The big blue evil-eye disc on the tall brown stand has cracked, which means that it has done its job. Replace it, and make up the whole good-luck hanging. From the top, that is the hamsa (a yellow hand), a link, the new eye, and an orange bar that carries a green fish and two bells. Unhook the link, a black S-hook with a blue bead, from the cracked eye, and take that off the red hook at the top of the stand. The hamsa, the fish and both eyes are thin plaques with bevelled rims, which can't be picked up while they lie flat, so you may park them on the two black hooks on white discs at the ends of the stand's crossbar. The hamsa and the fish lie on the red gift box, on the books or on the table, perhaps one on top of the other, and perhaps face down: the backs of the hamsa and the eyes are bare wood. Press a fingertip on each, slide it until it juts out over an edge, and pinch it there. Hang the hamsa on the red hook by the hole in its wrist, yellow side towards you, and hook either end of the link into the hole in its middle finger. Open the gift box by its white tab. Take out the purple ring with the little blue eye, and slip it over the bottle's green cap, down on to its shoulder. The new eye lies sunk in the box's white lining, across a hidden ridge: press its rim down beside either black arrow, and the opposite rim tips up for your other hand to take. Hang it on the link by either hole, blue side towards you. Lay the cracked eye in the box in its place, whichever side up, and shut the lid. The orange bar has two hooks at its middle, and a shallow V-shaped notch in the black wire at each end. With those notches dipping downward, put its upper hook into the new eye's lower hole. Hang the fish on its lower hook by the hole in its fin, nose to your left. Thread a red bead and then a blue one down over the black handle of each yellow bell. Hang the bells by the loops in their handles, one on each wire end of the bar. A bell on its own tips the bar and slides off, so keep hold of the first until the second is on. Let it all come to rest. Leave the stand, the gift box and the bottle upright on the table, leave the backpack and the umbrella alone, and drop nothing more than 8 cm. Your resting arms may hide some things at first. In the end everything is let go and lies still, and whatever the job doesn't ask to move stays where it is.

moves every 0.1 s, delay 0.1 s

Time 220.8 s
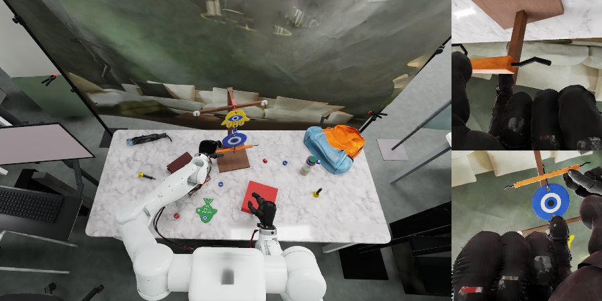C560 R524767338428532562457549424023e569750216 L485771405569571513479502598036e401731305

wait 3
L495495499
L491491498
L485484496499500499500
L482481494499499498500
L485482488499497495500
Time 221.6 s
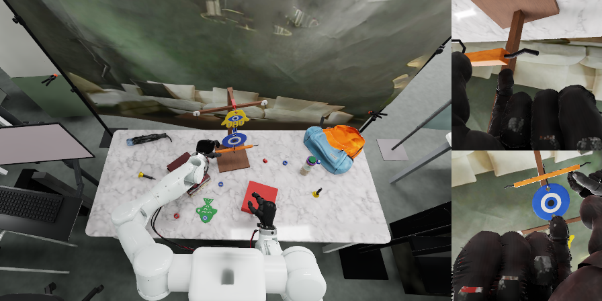C560 R524767338428532562457549424023e569750216 L480767404570570512479504598036e397730302

L489487482497496492500
L494493470495494486500
L494494463493491482500
L495496453491489479500
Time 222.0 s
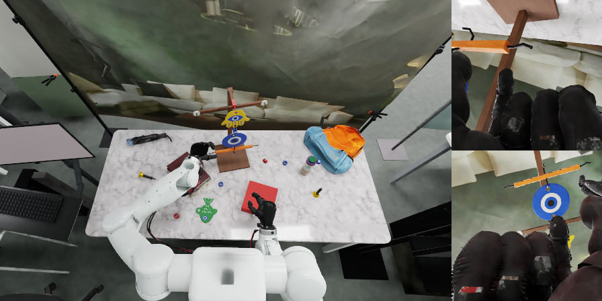C560 R524767338428532562457549424023e569750216 L477762394580557515471515595036e391731294

L495495449490487477500
L496500450490488477500
L496505454491489478500
L496514464492490481500
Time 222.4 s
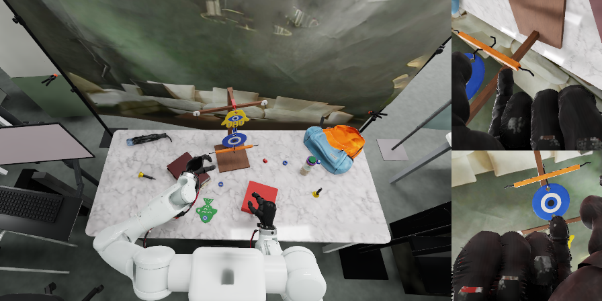C560 R524767338428532562457549424023e569750216 L474761376592532525464538585036e387736279

L497520471492491484500e503516465
L497532472489488485500e509520467
L497539470485485485500
L498546467481483487500
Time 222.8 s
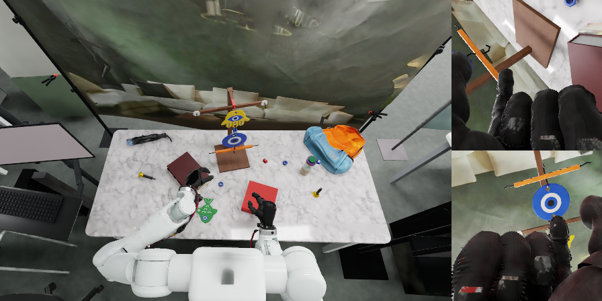C560 R524767338428532562457549424023e569750216 L473772365591516537460558571036e389743265

L498546467479481489500
L499546466478481490500
L499544467479481490500
L498540471481483491500
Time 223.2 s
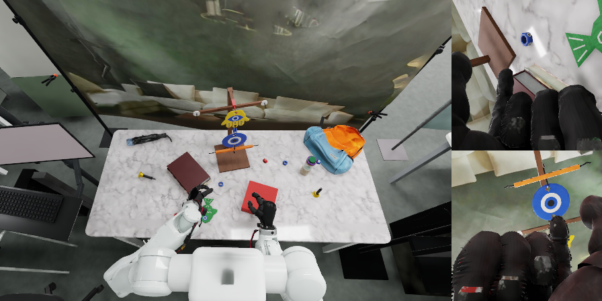C560 R524767338428532562457549424023e569750216 L471790353581518556455580539036e399752253

L497537474482484492500
L497529479486487494500
L498524483489490495500e512505491
L498516489492493497500e501501500
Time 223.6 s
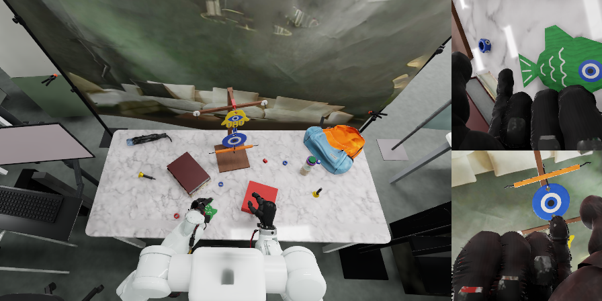C560 R524767338428532562457549424023e569750216 L470802344572524566458590513036e408757244

L498510494495496499500
L500503498
hold
hold
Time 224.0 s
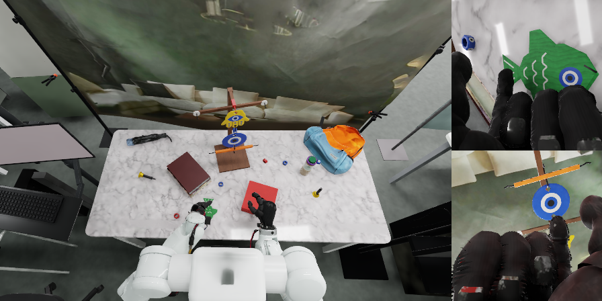C560 R524767338428532562457549424023e569750216 L470805342570526567458591508036e409757244

hold
L499507499
L499513500
L498518499
L499517500e491497509
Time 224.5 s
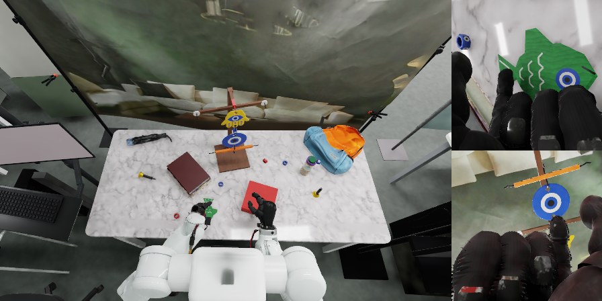C560 R524767338428532562457549424023e569750216 L470809342569526567459591507036e408757245

L499514500e491497509
L499510500
L500506489
L500503478
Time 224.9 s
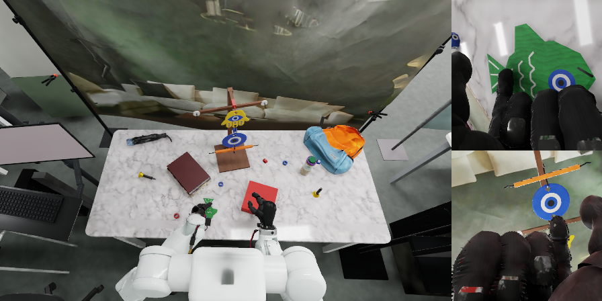C560 R524767338428532562457549424023e569750216 L469812342569525568459591508036e406756245

L501503470
L501503468
L501503468
L501503468
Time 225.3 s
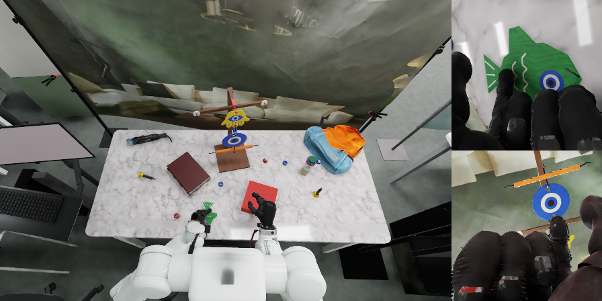C560 R524767338428532562457549424023e569750216 L469812331569525568459591508036e403753240

L501503468
L501503468
L501503478
L501503480
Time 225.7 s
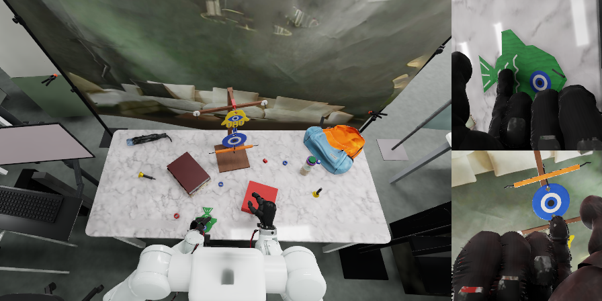C560 R524767338428532562457549424023e569750216 L469812322569525568459591508036e400749235

L501503480
L501503479
L501503486
L501503487
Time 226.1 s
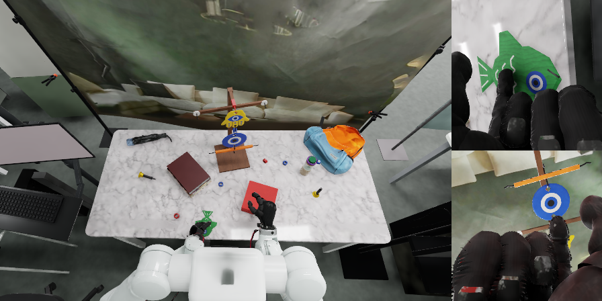C560 R524767338428532562457549424023e569750216 L469812316569525568459591508036e398746232

L500502487
L500503487
L500503488
L501503488
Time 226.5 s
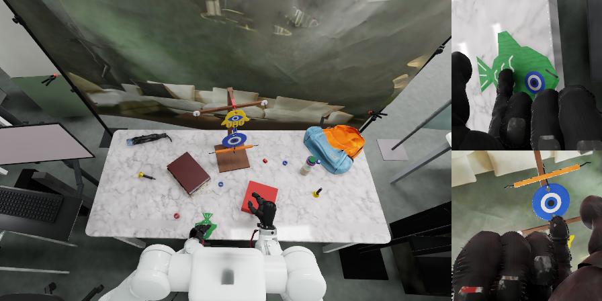C560 R524767338428532562457549424023e569750216 L469812313569525568459591508036e398745231

L501503488
L501503489
L500503492
L500502495
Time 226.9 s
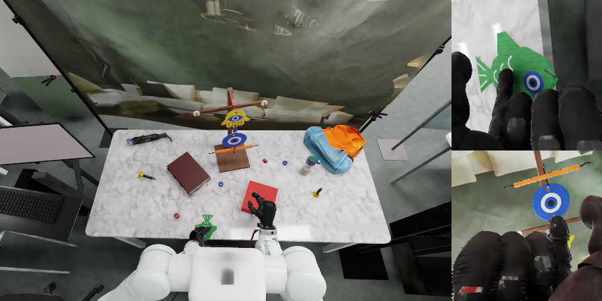C560 R524767338428532562457549424023e569750216 L469812311569525568459591508036e397744230

L500502496
L500503496
L500503497
L500502497
L500502497
L500502497
L500503497
L500503497
L500502497
L500502497
L500502497
L500497503
L500492509
L500495515
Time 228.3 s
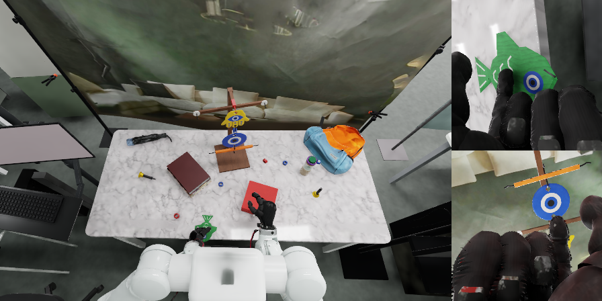C560 R524767338428532562457549424023e569750216 L469812310570528566458591506036e397744230

L500499519
L500505513
L499507507
L499505495
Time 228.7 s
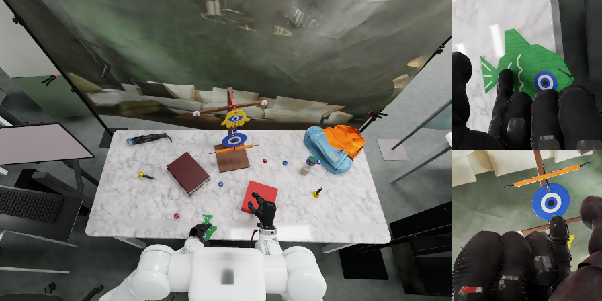C560 R524767338428532562457549424023e569750216 L470812315570526567459591508036e398746232

L499504487
L499504484
L500504488
L500504489
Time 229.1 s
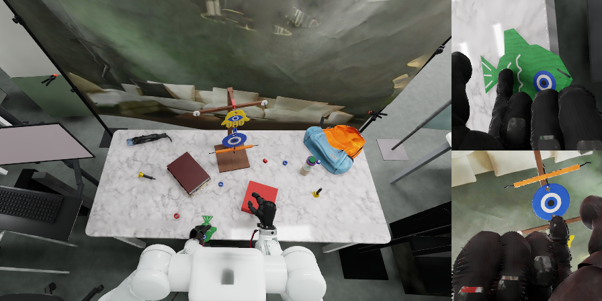C560 R524767338428532562457549424023e569750216 L469812312569525568459591508036e397745231

L500504488
L500504487
L500504487
L500504487
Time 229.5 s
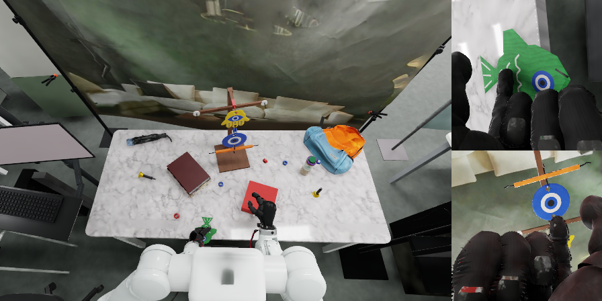C560 R524767338428532562457549424023e569750216 L469812310569525568459591509036e397743230

L500504488
L500504491
L500504494
L500504495
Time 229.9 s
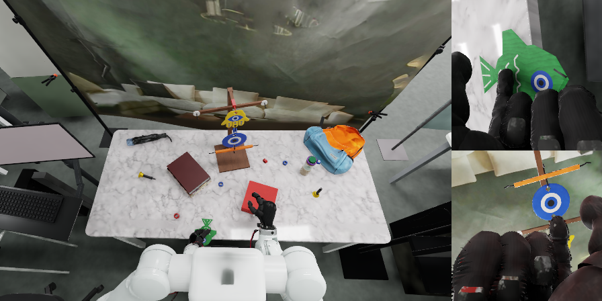C560 R524767338428532562457549424023e569750216 L469812308569525568459591509036e396742229

L500504495
L500504495
L500504495
L500504495
L500504495
L500504495
L500504495
L500504495
L500504495
L500504495
L499495493499499499500
L498487491499496497500
L496488488501491493500
L493492487502487490500
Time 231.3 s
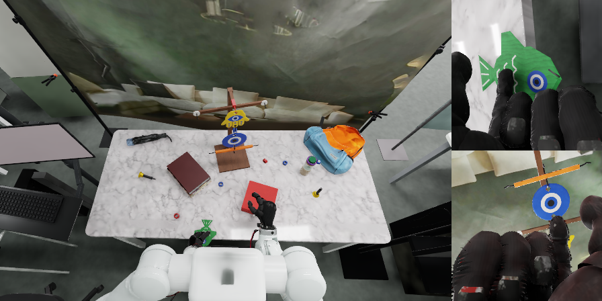C560 R524767338428532562457549424023e569750216 L468809304566522572463593505036e395739226

L491499482501485488500
L491500482501484488500
L490501481501485488500
L491500481502484488500
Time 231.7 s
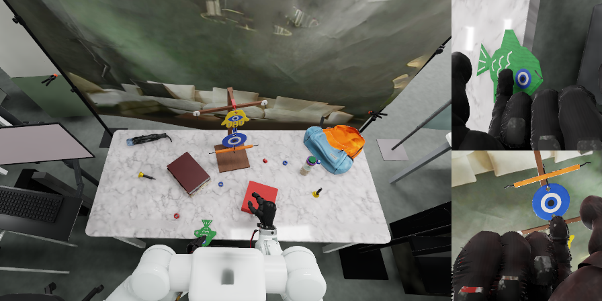C560 R524767338428532562457549424023e569750216 L465809297552510585480598501036e395734220

L490501483502485489500
L492502483501486490500
L492506486501487491500
L493509487501489491500
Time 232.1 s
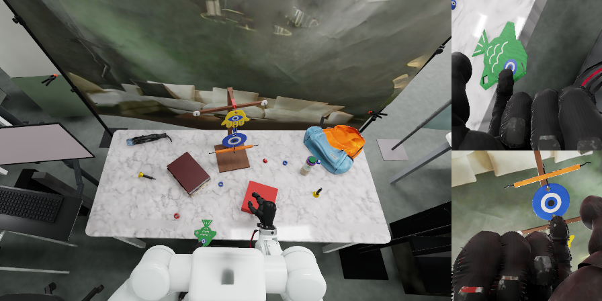C560 R524767338428532562457549424023e569750216 L462810291534502594495600500036e396730215

L495507493501494496500
L497508498500497499500e507502495
L499509502
L498509502
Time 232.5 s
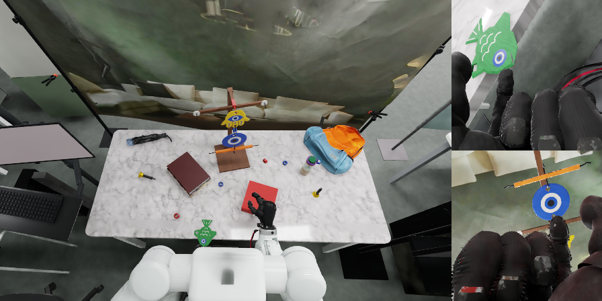C560 R524767338428532562457549424023e569750216 L461813288529501596499600499036e398730213

L499507502
L499506503
L499506503
L499506503
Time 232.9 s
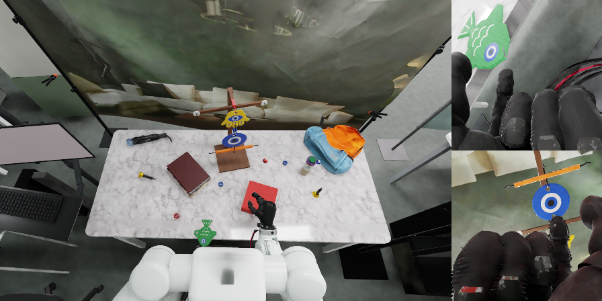C560 R524767338428532562457549424023e569750216 L460817288529501596499600499036e399731213

L500505503
L500502503
L500500502
L500499502
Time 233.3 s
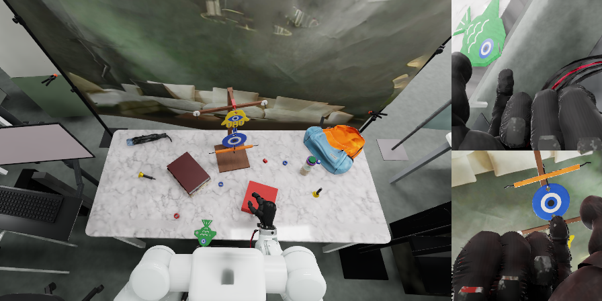C560 R524767338428532562457549424023e569750216 L460819288528501596499600499036e400732213

L500499502
L501499503
L501499503
L500499502
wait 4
L501504506501499500484
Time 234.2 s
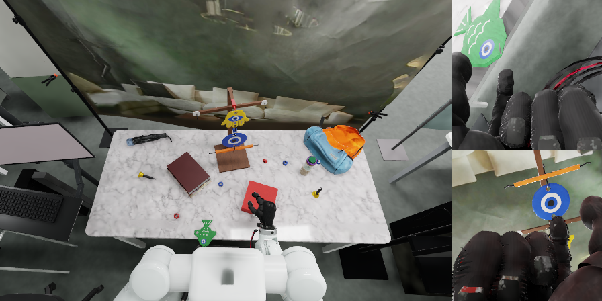C560 R524767338428532562457549424023e569750216 L460819288528501596499600499036e400733213

L503508510501499500484
L503508509500500500493
L503504509
L503502509
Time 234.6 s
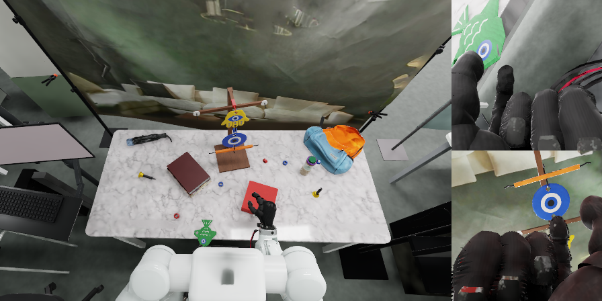C560 R524767338428532562457549424023e569750216 L461821292528501596499600500022e402735214

L502501508
L501501507
L501500508
L502500509
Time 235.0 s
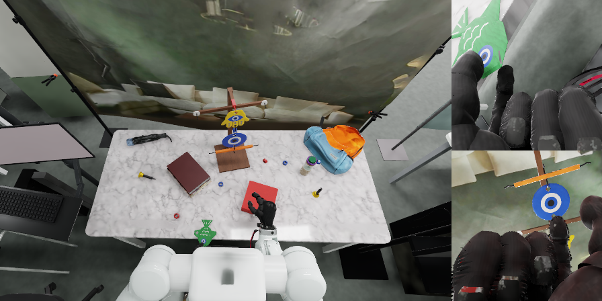C560 R524767338428532562457549424023e569750216 L462822294528501596499600499022e403737215

L502499508
L501499505
hold
hold
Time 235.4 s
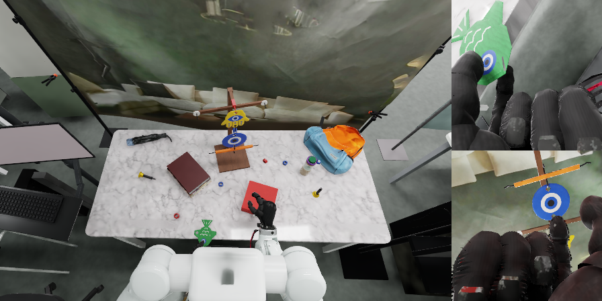C560 R524767338428532562457549424023e569750216 L463822296528501596499600500022e403738215

hold
L499500501501499500479
L499500500500500500479
hold
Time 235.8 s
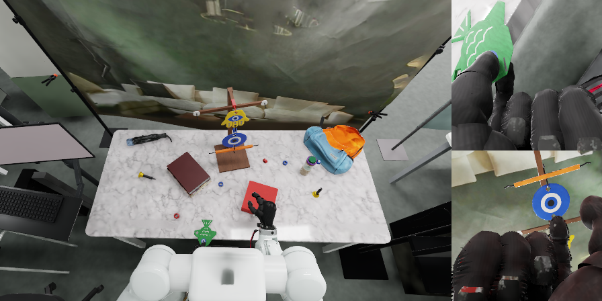C560 R524767338428532562457549424023e569750216 L463821296528500596500600500000e403738215

hold
hold
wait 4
L500495497
L499490495
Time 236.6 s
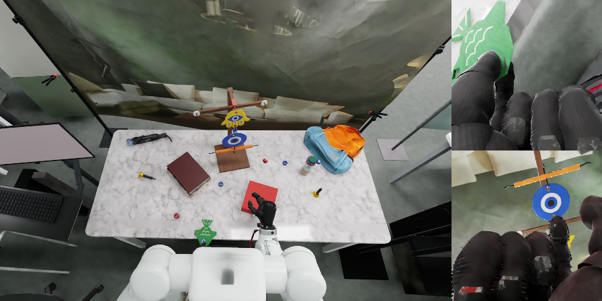C560 R524767338428532562457549424023e569750216 L462821296528501596499600500000e403738215

L499482494
L498477493
L498478498502500501500
L498481503503501502500
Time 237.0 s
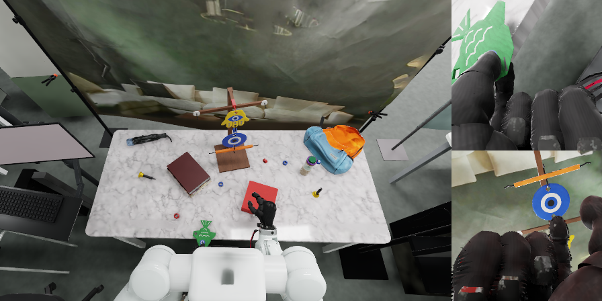C560 R524767338428532562457549424023e569750216 L462815294528501596499600500000e400734214

L497482517505504506500
L496482528507506510500
L493477545510508514500
L491474555512510517500
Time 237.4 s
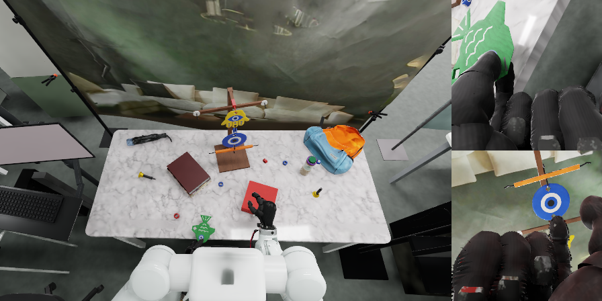C560 R524767338428532562457549424023e569750216 L460808301535497594488599507000e398734216

L490470563515512519500
L490469564515512520500
L491469565515512520500
L493469565516512521500
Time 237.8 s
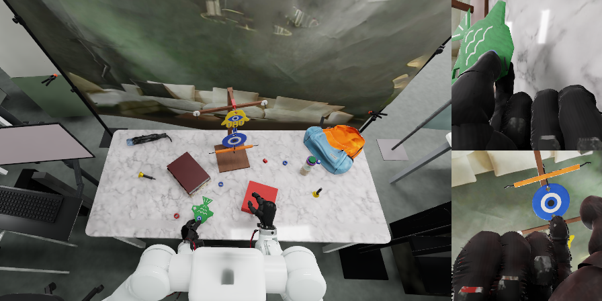C560 R524767338428532562457549424023e569750216 L457796327554493584463587532000e396741228

L502475566516513522500e503523535
L511480566516513522500
L523488563516512521500
L533493560515512521500
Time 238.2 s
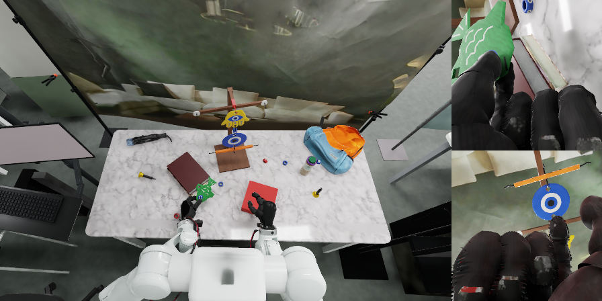C560 R524767338428532562457549424023e569750216 L460788352570495571446562557000e399750243

L541498557514513520500
L542499556514513519500
L543501555513512520500
L543500555513512520500
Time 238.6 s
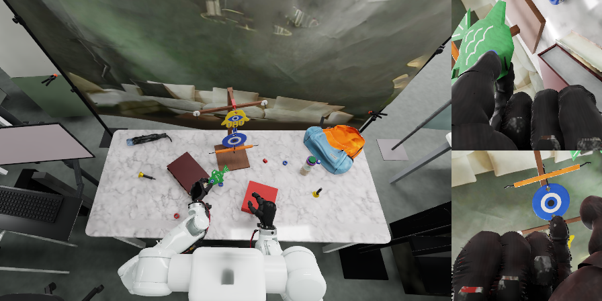C560 R524767338428532562457549424023e569750216 L476788373582505557444533576000e408758263

L540499550512511518500
L535499546512510517500
L529500536509509514500
L523500530507507511500
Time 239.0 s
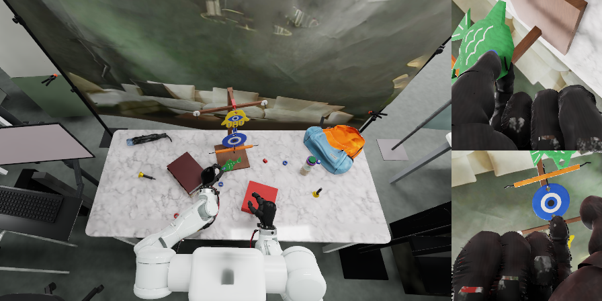C560 R524767338428532562457549424023e569750216 L490788391587516547451508587000e417759280

L515500520505504507500e516499518
L511499513503503504500
L506500505
L502499502
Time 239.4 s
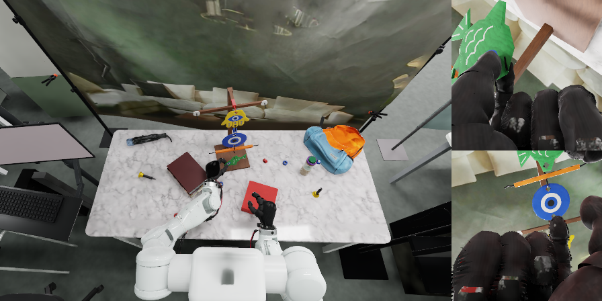C560 R524767338428532562457549424023e569750216 L494788396587520544455500589000e422758287

L502500500
L503500500
L503499500
L503499500
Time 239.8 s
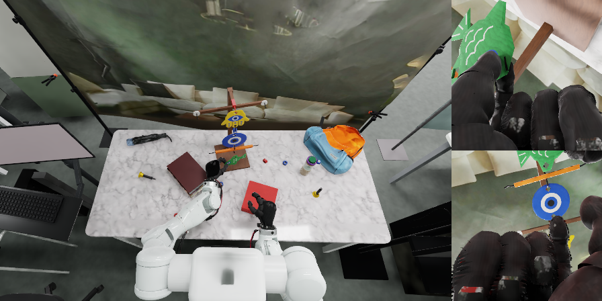C560 R524767338428532562457549424023e569750216 L495788396587520544455500589000e422758287

L502499499
L502499499
L502499499
L502500500
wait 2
L502500499
L502500499
L502500506498499499500
L501501512496498499500
L501499510497499499500
L499498509
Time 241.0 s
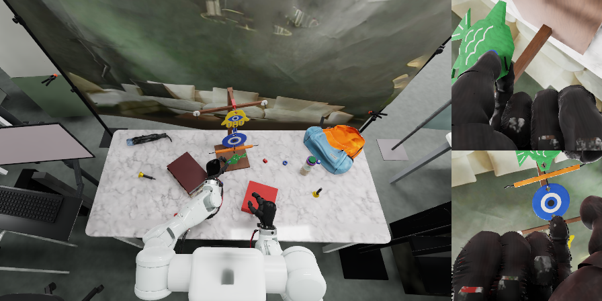C560 R524767338428532562457549424023e569750216 L495789399587521545454504589000e424758289

L498500509
L499500508
L499501507
L500501507
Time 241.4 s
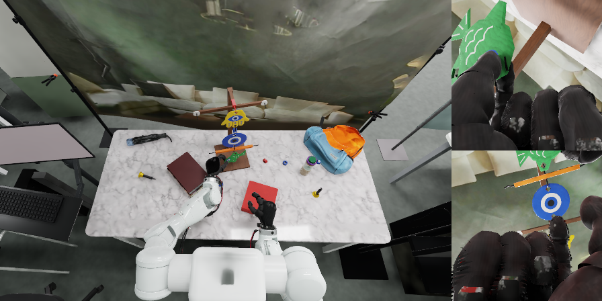C560 R524767338428532562457549424023e569750216 L494789402587521544454504589000e425757290

L499501506
L500503504
L500506503
L500504502
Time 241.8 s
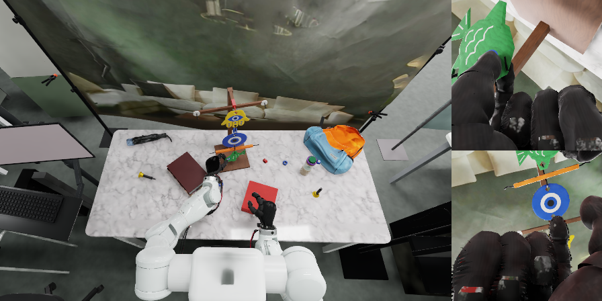C560 R524767338428532562457549424023e569750216 L494791404587521544454504589000e426757291

hold
hold
hold
L501500500500500500526
L501500500500500500526
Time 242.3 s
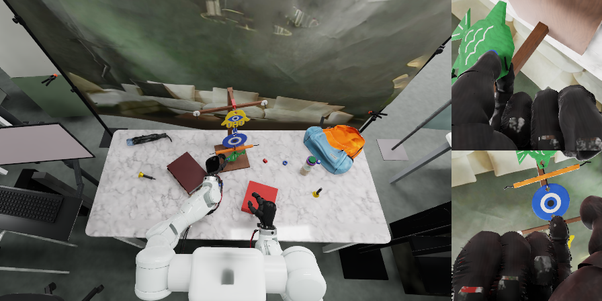C560 R524767338428532562457549424023e569750216 L494791404587521545454504589007e426757292

L500500500500500500516
hold
hold
hold
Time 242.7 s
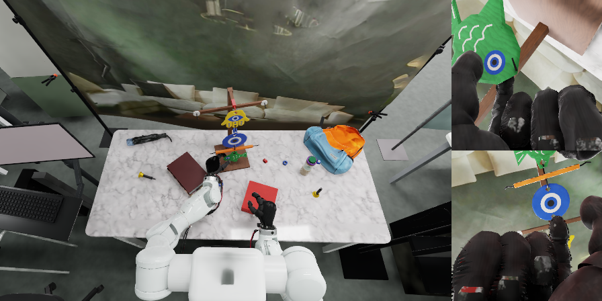C560 R524767338428532562457549424023e569750216 L494791404587521545454504589022e426757292

hold
hold
hold
L496498498
L491497495
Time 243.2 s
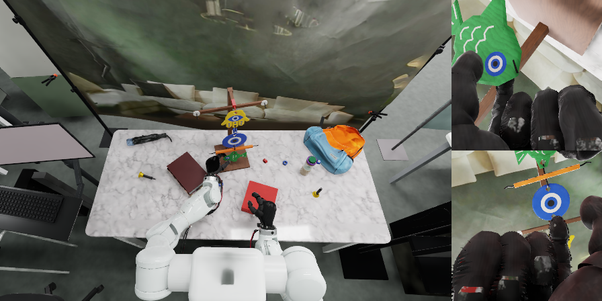C560 R524767338428532562457549424023e569750216 L494791404587521545454504589022e426757291

L483497489
L478496485499500501500
L482497478499501505500
L489497472499503509500
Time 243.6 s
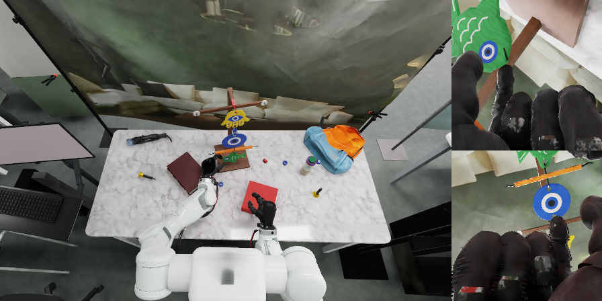C560 R524767338428532562457549424023e569750216 L486789399586524545453503588022e417756287

L496499469499504511500
L498500468499504512500
L491501472498505514500
L482503475497506517500
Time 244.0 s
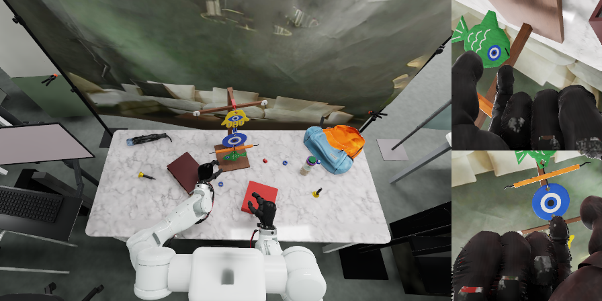C560 R524767338428532562457549424023e569750216 L483789387583540539458497591022e405752282

L462504484497507522500
L449504490497508525500
L437504498498507527500
L437504500498508526500
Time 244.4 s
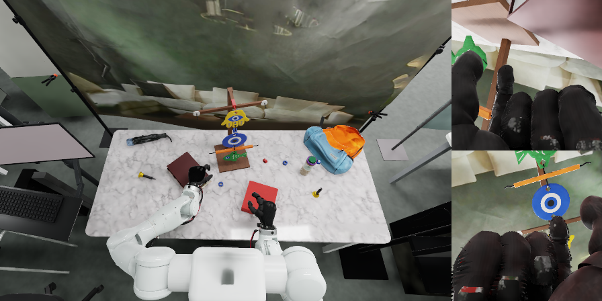C560 R524767338428532562457549424023e569750216 L465792383568567530470488595022e391740280

L436504502498508526500
L435504502498507526500e478468492
L435505503497507526500e482473492
L434506503497506526500
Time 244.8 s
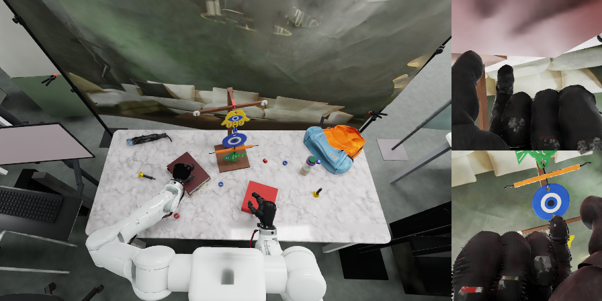C560 R524767338428532562457549424023e569750216 L443794383546586521486484598022e381728279

L433505504498506526500
L434506502497506525500
L434506502497506525500
L434506503497506526500
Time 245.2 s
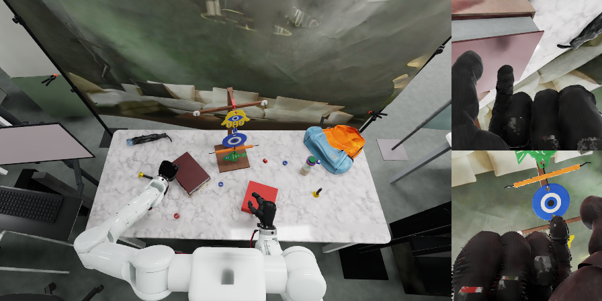C560 R524767338428532562457549424023e569750216 L414797385509598515504485599022e377719277

L435507502497506526500
L436506502497506525500
L444508501497506522500
L452510501498505520500
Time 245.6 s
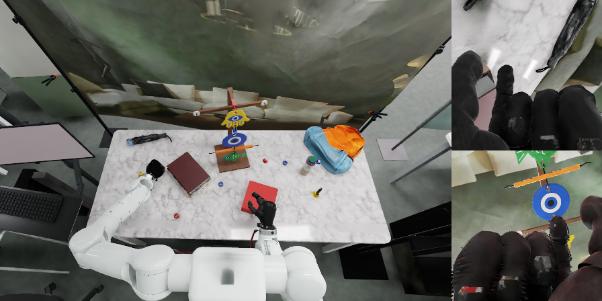C560 R524767338428532562457549424023e569750216 L390800386476596512518492598022e376716278

L467513501498504516500
L480515500498503512500
L491518500499503510500
L496521500499502509500
